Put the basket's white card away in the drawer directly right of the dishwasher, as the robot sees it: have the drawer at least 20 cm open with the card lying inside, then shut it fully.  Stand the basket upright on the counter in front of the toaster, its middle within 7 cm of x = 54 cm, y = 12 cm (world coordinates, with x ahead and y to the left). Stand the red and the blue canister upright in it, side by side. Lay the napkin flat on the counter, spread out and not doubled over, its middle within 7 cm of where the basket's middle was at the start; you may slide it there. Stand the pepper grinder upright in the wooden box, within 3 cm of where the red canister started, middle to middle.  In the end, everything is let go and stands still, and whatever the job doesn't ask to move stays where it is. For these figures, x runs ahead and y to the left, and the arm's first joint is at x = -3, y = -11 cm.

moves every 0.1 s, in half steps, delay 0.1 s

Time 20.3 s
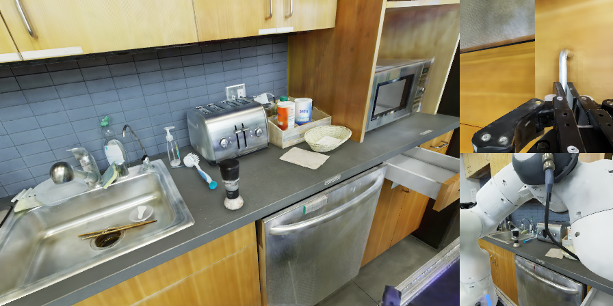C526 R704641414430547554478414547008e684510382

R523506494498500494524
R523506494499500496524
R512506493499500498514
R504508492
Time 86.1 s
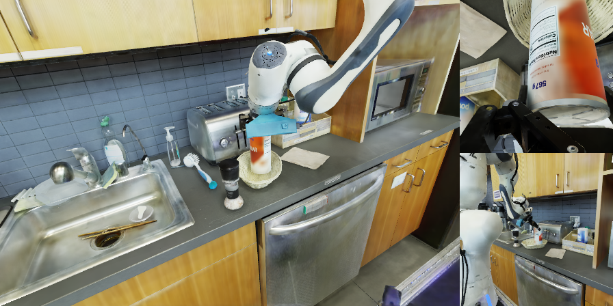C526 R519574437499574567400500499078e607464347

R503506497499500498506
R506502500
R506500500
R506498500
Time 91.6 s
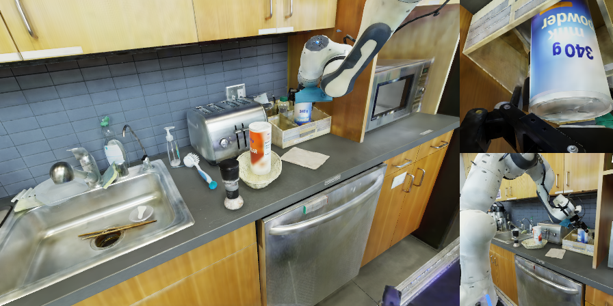C526 R579574509510575566401500516087e613476374

hold
hold
R499502498499500498460
R499502498499502498460
R499502498499502498460
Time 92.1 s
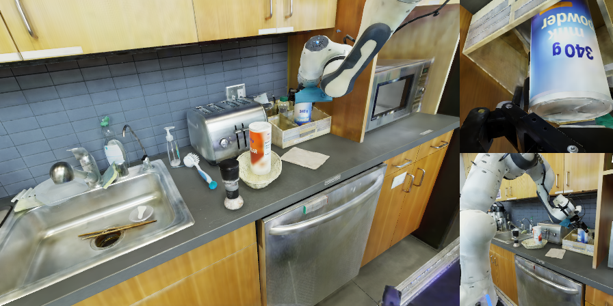C526 R579574509510575566401500516075e613476374

R499500498499502498460
R499500498499502498460
R501500497499502498460
hold
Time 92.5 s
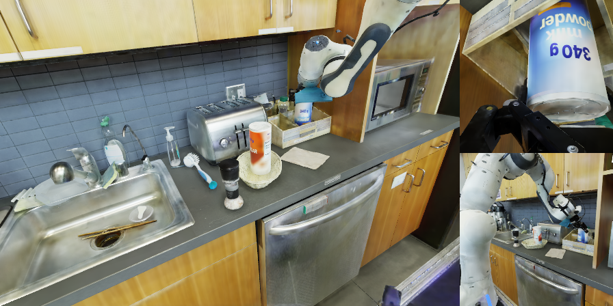C526 R579574509510575566401500516075e613476374

hold
hold
hold
R502468499
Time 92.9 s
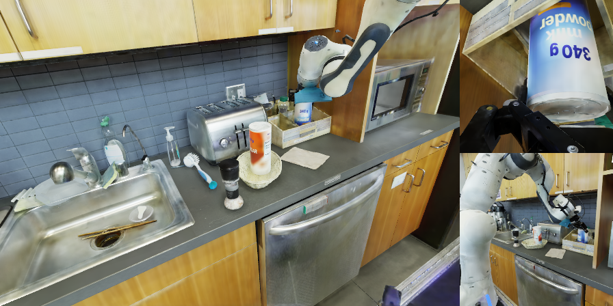C526 R579574509511575565401500516075e613476374

R502434499
R502388499
R503348497
R503338490
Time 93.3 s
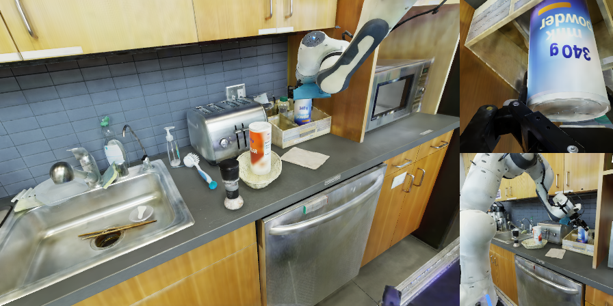C526 R578568510513575565402501518075e614474372

R501350480
R488386445497494503490
R473420414495492504490
R454442370491488505490
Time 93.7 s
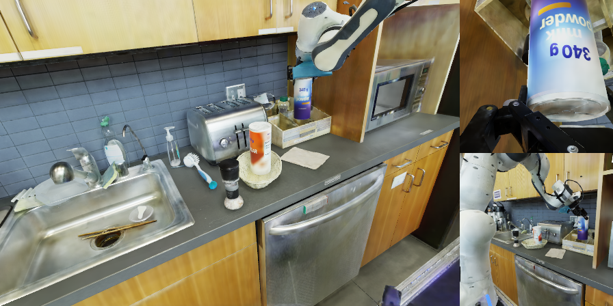C526 R577549508513574566402501517075e617469364

R443450334488488507490
R437448308488486507490
R435444296487486505490
R440442292487486505490
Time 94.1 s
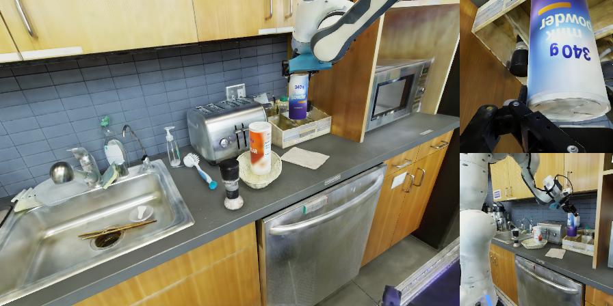C526 R566543489508577563401500512075e620463352

R443446293488486507490
R446448296488486507490
R447450298488486507490
R443452301488486507490
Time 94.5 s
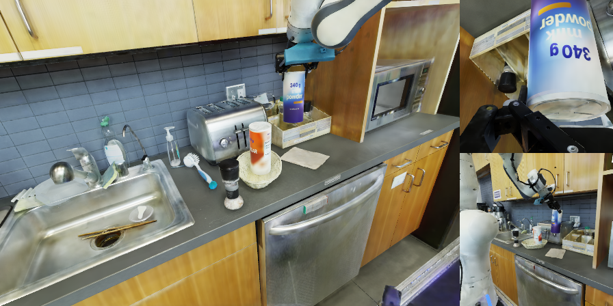C526 R554536462503581558400499507075e626458335

R440454305488486507490
R436464310486484507490
R431472314484484508490
R419494327494478507490
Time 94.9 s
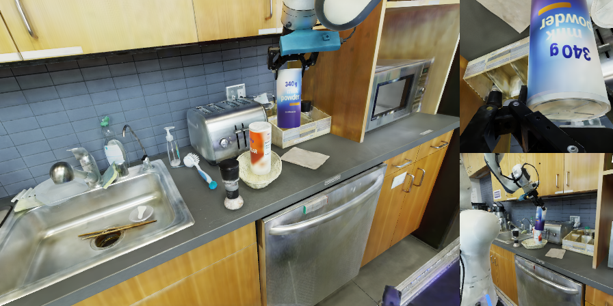C526 R542531434498585553400498500075e632457323

R411512339504474505490
R405550377515470505490
R402580415523468504490
R404604459527464505490
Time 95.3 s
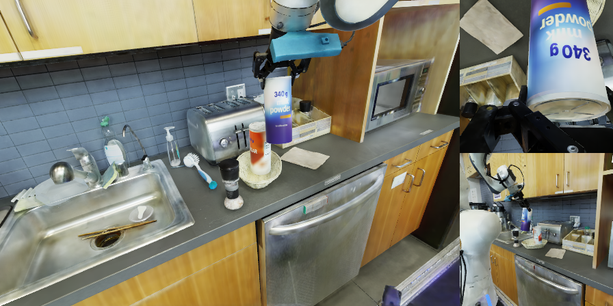C526 R526536409491583556401499485075e633458318

R403620487529462504490
R419616513519472506490
R435608526507482508490
R457568522498490507490
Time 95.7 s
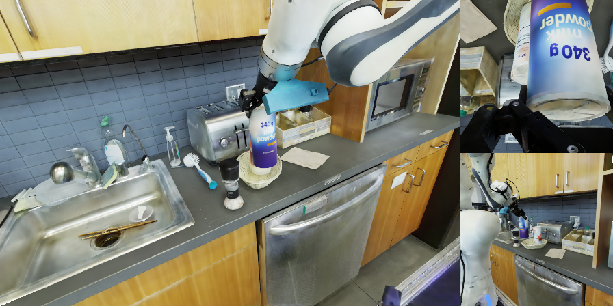C526 R516552407484575564404503472075e626457322

R468528516498494507490
R473498508499496509490
R475484503501496508490
R481484501501496508490
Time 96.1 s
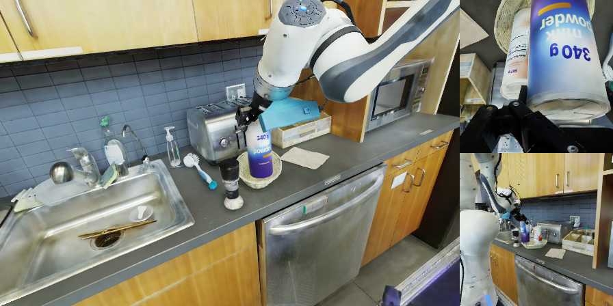C526 R513559409483575563405503470075e621458329

R485486501500496506490
R490490502500496506490
R496494501
hold
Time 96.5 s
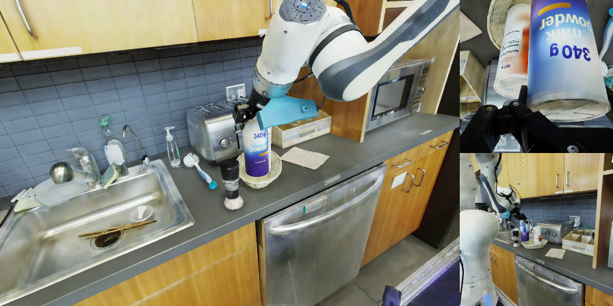C526 R511558409480575563405501469075e621458329

hold
R503500497
R503500497
R504500499
R504500499
R506500498
R507514514
R509526531
